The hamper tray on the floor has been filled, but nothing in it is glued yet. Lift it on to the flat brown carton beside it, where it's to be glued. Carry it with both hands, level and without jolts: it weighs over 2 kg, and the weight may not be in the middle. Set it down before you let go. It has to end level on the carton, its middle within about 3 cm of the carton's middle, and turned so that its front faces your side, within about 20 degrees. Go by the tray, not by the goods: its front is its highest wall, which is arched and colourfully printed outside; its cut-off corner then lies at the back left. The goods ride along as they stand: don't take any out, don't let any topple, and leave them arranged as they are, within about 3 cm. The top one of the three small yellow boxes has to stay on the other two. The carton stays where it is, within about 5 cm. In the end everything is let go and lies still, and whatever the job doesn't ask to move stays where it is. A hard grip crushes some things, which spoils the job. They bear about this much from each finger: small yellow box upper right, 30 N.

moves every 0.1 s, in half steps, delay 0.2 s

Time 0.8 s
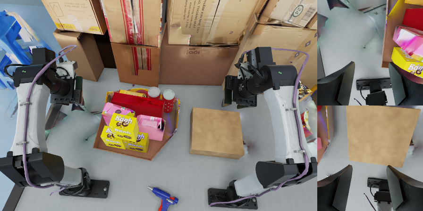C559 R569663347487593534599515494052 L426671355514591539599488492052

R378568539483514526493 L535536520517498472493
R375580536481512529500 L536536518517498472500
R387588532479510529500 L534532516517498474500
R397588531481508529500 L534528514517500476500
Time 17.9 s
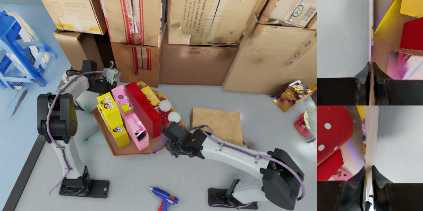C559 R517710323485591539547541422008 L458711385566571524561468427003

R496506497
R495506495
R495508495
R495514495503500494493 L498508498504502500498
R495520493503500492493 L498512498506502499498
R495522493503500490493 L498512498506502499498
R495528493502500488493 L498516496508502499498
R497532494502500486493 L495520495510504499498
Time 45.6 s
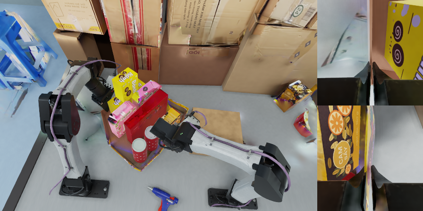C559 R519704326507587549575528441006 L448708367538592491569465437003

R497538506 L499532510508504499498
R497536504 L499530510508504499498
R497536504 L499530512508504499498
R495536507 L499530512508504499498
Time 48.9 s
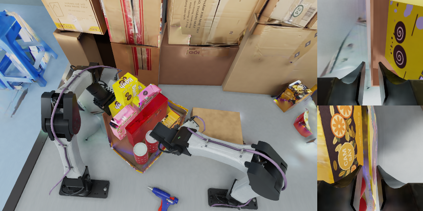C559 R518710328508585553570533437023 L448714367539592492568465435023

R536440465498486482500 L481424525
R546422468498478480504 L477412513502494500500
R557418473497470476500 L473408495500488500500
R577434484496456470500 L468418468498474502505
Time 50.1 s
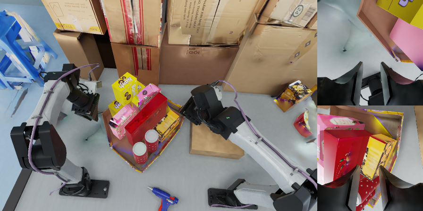C559 R534675350477571567582551474033 L437693344528595510595474482032

R533614536478344456500 L523484429518396518500
R516612530479346464500 L531488438519398506500
R502614518478352468500 L536490445522400497500
R493624491472362471505 L539496455523404491500
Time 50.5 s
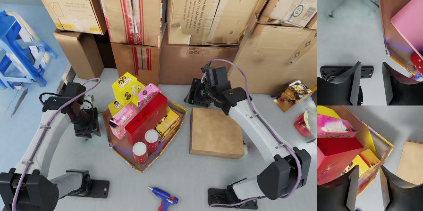C559 R538678369460572557591538516035 L443693328513597520596483521036

R487630461465374474505 L541498461524408485500
R487628429459392475500 L537498475526416483505
R491622414455406477500 L531498486528420482505
R500616399451424480500 L519496504527432487500
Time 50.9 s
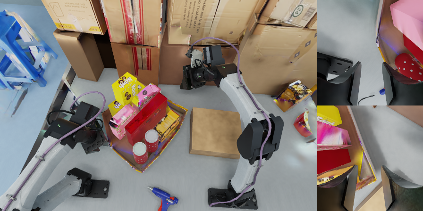C559 R534682387444571542576526559039 L451694316509595530583477550038

R505614391449436480500 L510494515525442489500
R511612380445450481500 L499488524521454491500
R513606379445458483500 L493486527519468494500
R516600381445464483500 L493484525518478496500
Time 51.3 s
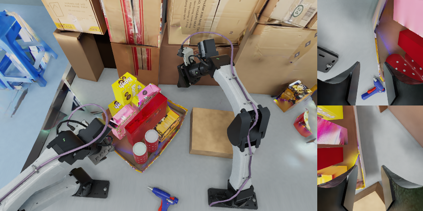C559 R532684389439573533565521573039 L455696313505593536569471566041

R514600383448466484500 L493486521516486498500
R514600385448468484500 L494486519516488498500
R514600387448468484500 L494484517516492498500
R517596389448472484500 L496486515514494498500
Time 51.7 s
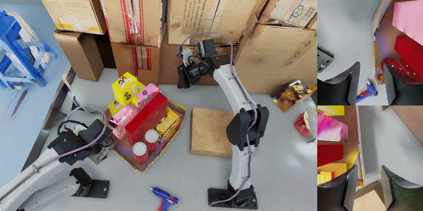C559 R531684389439573530563521575039 L455696314503593538565469570041

R521580397452476484500 L498490512510496499500
R521552407462480485500 L499494508
R518522421470484488500 L500498504
R516510432477486491500 L502498502
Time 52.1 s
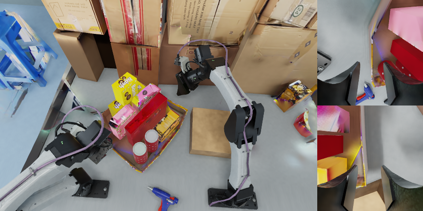C559 R532695383439578517558529576039 L453694316502590543562465570041

R515506440479490493500 L504498501
R514504448479494493500 L504498501
R513500456481498494500 L504498501
R512498464483500496500 L502498502
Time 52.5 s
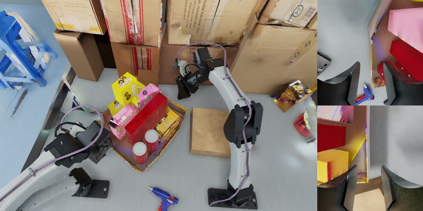C559 R533697379440579511554530579039 L453694316502590543562465570041

R509496475488502498500 L502498502
R506494483492502497500
R503494492
R502492498 L502498502
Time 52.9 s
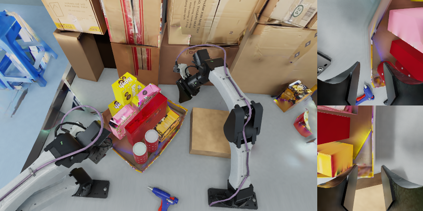C559 R534697375442581505554534577039 L453694316502590543562465570041

R500492504 L504498501
R499492506 L504498501
R499492508
R499494506
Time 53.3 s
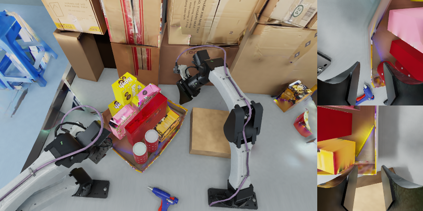C559 R534697374442581504554535576039 L453694316502590543562465570041

R500496504
hold
hold
R498512498 L508516501
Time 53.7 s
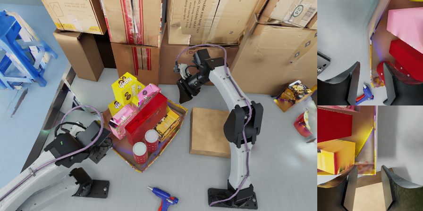C559 R534696375442581505554535576039 L454694316502590544562465570041

R494524497502500500500 L514534502500498498500
R491546491 L521560505
R487558490502498500500 L521574509
R485558496508498501500 L520574516
R486554504512498502500 L519570520502494500500
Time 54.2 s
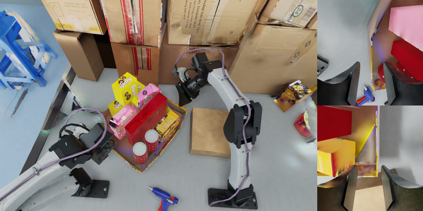C559 R533703371443582500555538575039 L456701316503590543563465569041

R491534511514500502500 L514546518504494500500
R492528515514502502491 L512540517504496498490
R492526515514502502491 L510538517504496498490
R495522511512500502494 L503536512502496502494
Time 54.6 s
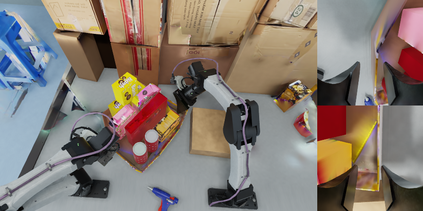C559 R532711370443582500554538575036 L458710318503591542562465570038

R497512510510500501491 L501524508500498502490
R498502512512500502491 L501512506502498502491
R499500510510500501495 L496510502502498502494
R499498506508500501500 L494512499
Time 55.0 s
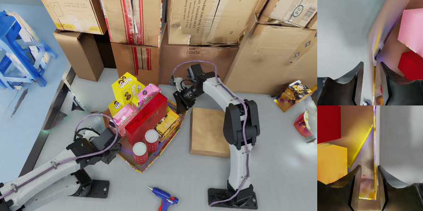C559 R531715370443582501554537576022 L459713319504590543562463570023

R499496506506500501500 L490512499
R499496504506500501500 L492510499
R499496504506500501477 L494504501500498504477
R498496502504500501477 L496502500500498502477
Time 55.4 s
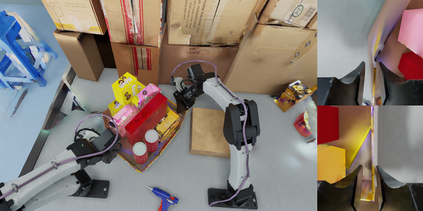C559 R531715370442582502554536576022 L459714319504590543562464570023

R494494499500500504490 L496502500498498502491
R493492491497502504500 L493504495
R491492491495502507500 L493504495
R493492493495502507500 L493504495
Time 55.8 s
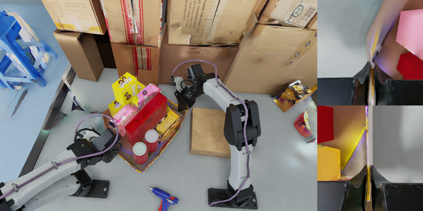C559 R532715372444583505554531578004 L459714320504589544562463569005

R493488493495502507496 L493500495
R493482493495502505496 L494494497
R491474493495502507496 L496484497
R491464495495502507496 L496474497
R491456495495502507496 L496468497
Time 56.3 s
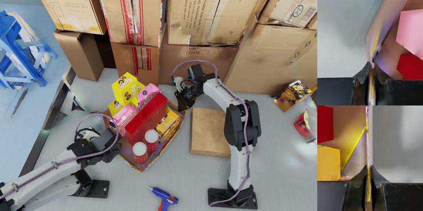C559 R532715372444583506554531578004 L459714320504590544562463569005

R491450495495502507496 L496462497
R493446495495502507496 L498460498
R494444499497504506496 L502456502
R499446504497506506496 L507456507505498493497
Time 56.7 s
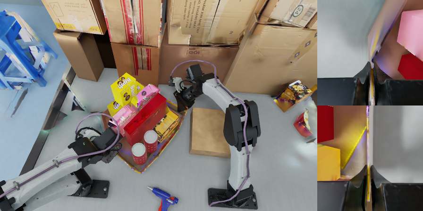C559 R531715370444583504552531579004 L458714318500591541563468571003

R501448508499506506496 L509456511507498493498
R501448510499506508496 L512458513507498493498
R501450510499506508496 L512458513507498491498
R501450512501506508496 L512458513509498491498
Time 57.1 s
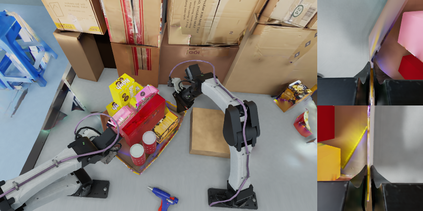C559 R530714369445583503552532579004 L457713318499592540563470571003

R501450512501506508496 L512458513509498491498
R500454514501506508496 L512460513509500493498
R498460516503506510496 L510466517511498493498
R498470518505506509496 L508476517511498493498
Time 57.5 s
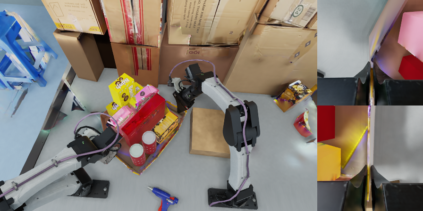C559 R531712368446584501553534578004 L457711317500592538563471572003

R498480516505506509496 L508484515509498495498
R498484516505506509496 L508486515509498495498
R498486516505504507495 L510488515507500495498
R498486514507504505495 L508490515507498495498
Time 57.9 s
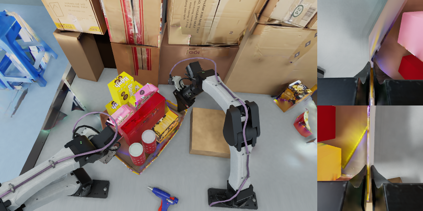C559 R531710368444583500553535577005 L457710317500592539563469572003

R498488514506502503495 L508492513508498497498
R498488514508502503495 L509492511506500497498
R498490512508502503495 L507494511506498497498
R497490510506502501495 L507494509503498496498
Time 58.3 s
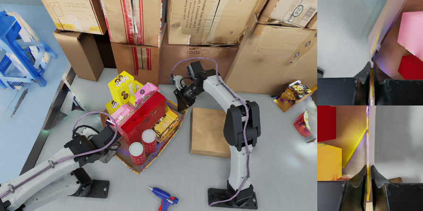C559 R531710369443582501553536577006 L457709318500591541563468571003

R499494506 L507496507
L506498503
L508498501
L508498501
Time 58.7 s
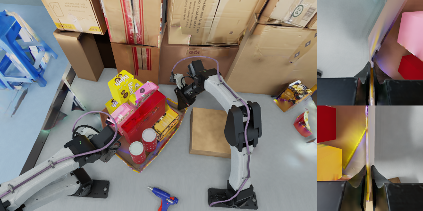C559 R531708370442582503554535577006 L458708319500591542562467571003

L506498501
L506498501
L506498501
L506498501
L506498501
L506500499
R500504498 L506500499
R500504498 L506500499
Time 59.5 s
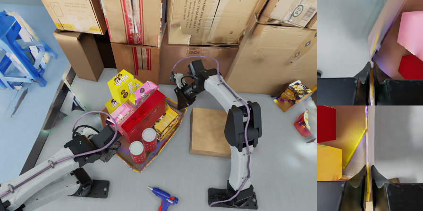C559 R531708371442581504554535577006 L458708319500591542562467571003

R500504496 L506500499
R500506496 L506500499
R501504496 L504500500
R501506496 L504500501
R501496496 L504490501
R501486496 L504480501
R500464496 L504456501
R500442496 L502438502
R501422496498498500495 L502422504502502502497
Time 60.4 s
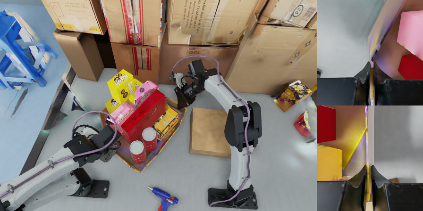C559 R531707371442581504554534577005 L458707318501591541562467571004

R503418490 L500418502
R512426480494500501495 L502424504501506506497
R519436471492502501495 L502430504499506506497
R541458457490508501496 L515450506499514508497
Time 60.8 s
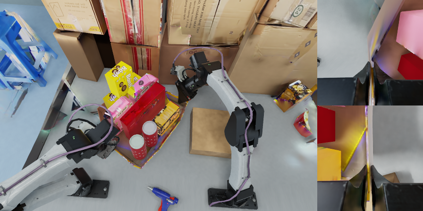C559 R530694373441580508554532578004 L459694319502591542561465572004

R560470446488512501496 L525466509501518506497
R575488436488516501496 L536484512501524506497
R578504434486518502496 L538496513501524508497
R570514443488518501496 L534504518501524510497
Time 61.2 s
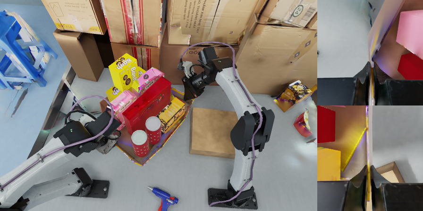C559 R539686369441580513559531574004 L464686320505591541565466567004

R566518449490518503496 L535506522505522509497
R565516452490518503496 L537504524505524509497
R564514450492518503496 L539502525505524507497
R566514449492520503496 L542500527505524507497
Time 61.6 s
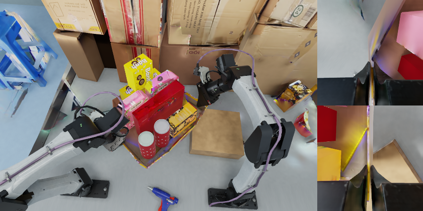C559 R552686360443580518567532566004 L471686322509592539573467560004

R566514448493520505496 L544502527507526505497
R562516450493518505496 L543504525505526505497
R562518450491518505496 L548504526505526505497
R562520450491518505496 L550504526503526506497
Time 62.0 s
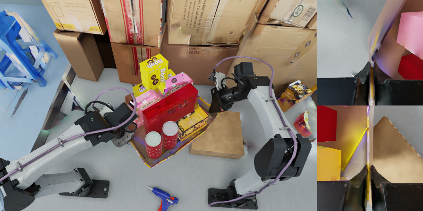C559 R565685353446580526576532557004 L479686325514591539580467550004

R556520451491516505496 L547504522503526506497
R556520447489516507496 L549502520502526504497
R557520443489516507496 L551502520502528504497
R550522445487514510496 L546504516500526504497
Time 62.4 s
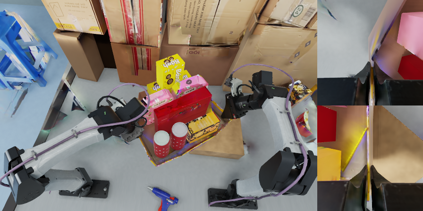C559 R577685347451580535583530547004 L488686330518591538585466540004

R551522441487516510496 L553504518500528504497
R551524441487516510496 L553504520501530506497
R543524444487514512496 L548504516499528506497
R545524442485514512496 L553506518499528504497
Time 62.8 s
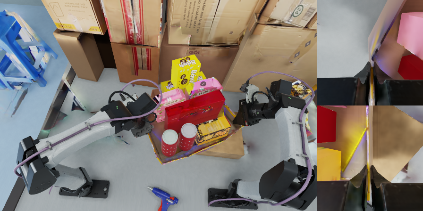C559 R588685339456580542588529536004 L498686333523590536589466529004

R545524438486514514496 L555506517499530504497
R535526443486510514496 L546506514499528506497
R537526439486512514496 L551506518501530506497
R537526437486512516496 L555504519501530506497
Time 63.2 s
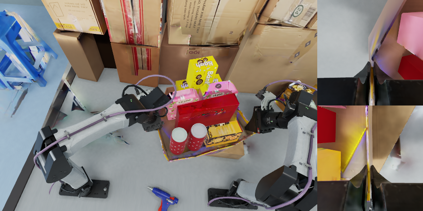C559 R599684332463580548593528524004 L510686338528590533592465517004

R527526444486508518496 L544504515499528506497
R525528444486508518496 L544504515499528506497
R516528448486506520496 L538504511497526506497
R514528448486506520496 L536502512499526506497
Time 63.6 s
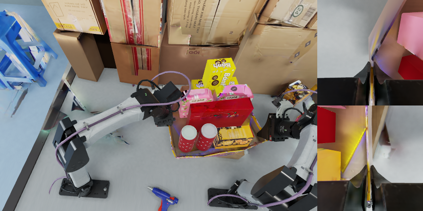C559 R609684326470580553595527513004 L521687342532590530593465506004

R499528460486500520496 L517504504497520506497
R492528465486498520496 L508504499497516506497
R488530467487496522496 L504504498497516508497
R490530467487498522496 L508504499497516508497
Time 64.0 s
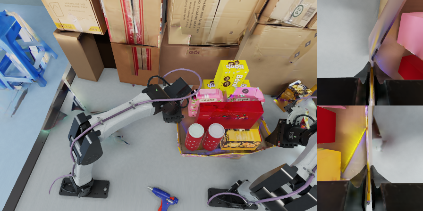C559 R615684321475579555596526505004 L528687344535590528593465498003

R490530469489498522496 L506506499497516506498
R485530474489496522496 L500504498497514506498
R481534476487494524496 L495506495497512506498
R481536478489494524496 L494508497497512506498
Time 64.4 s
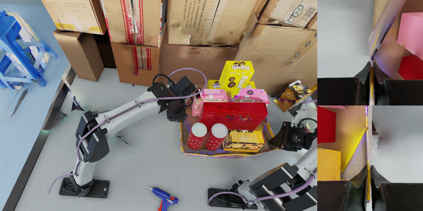C559 R618684318478580557597526501004 L533688346535590526593465494003

R479540478489494524496 L494510497497512506498
R478542483489492524496 L491512495497510506498
R476540487489492524496 L487510496497508506498
R474536489489490524496 L485506496497508506498
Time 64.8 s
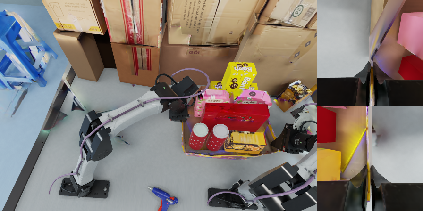C559 R619685317479580557596526499004 L534689346536590525593465492003

R474534489489492524496 L485504496497508504498
R474532489489492524496 L485504496499508504498
R474532489489492524496 L485502496499508504498
R474532489489492524496 L485502496499508504498
R477530491491492521496 L487502496499506504498
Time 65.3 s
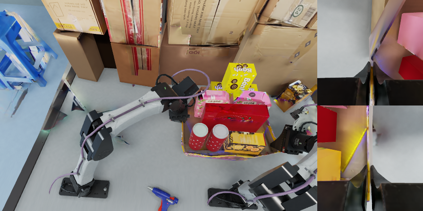C559 R619686316478580556596527499004 L534690346535590525594466492003

R479526493490494519496 L488500498499506504498
R481514494494496515496 L490500499
R485504496495498509497 L494500499
R488500498497498506497 L496498499
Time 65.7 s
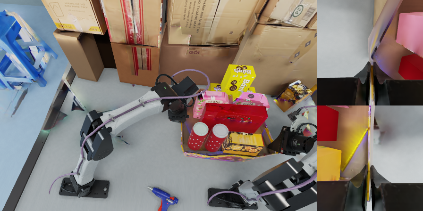C559 R618690316472580553594533501004 L533690345534591524594467491004

R488498498499498506497 L496498499
R490498497 L496498499
R490498499
R492498499
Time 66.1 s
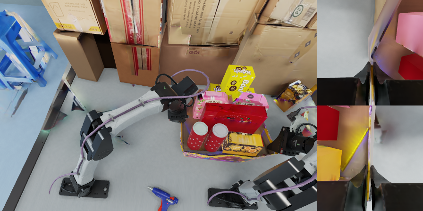C559 R617690315471580552594534501004 L533690345534591523594468491004

R494496501
R494496501
R494496501
R496496500
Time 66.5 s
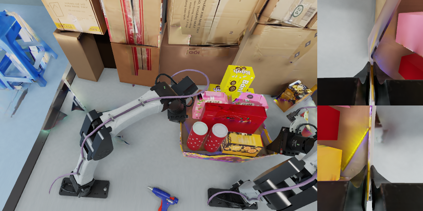C559 R617690315470580552594535501004 L532690345533591523594468490004

R496496500
R496496502
R496496502
R498496502
hold
hold
R498496502
R498496502
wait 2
R500502502 L502504500
R500508502 L504508500
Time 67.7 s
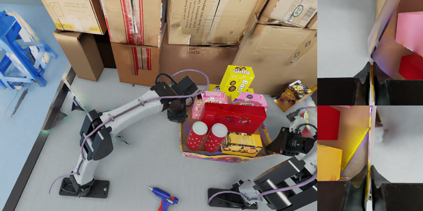C559 R617690315469580551594535501004 L532690345533592523594468490004

R500516502 L504518500
R500526502 L504524500
R500532502 L504532500
R500536502 L504536500
R500536498 L504534498
R500538496 L503536494
R497540492 L501540492
R497542490 L501542490
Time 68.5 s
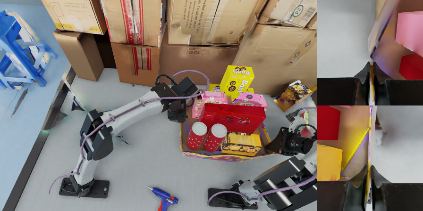C559 R617692316470579554594535502004 L533692347534591525594469488004

R497542488492500501496 L501542488494498499497
R496540486490500501496 L500540486492498499497
R496536484490500501496 L500540484490498501497
R496536482488502501496 L500538484490498501497
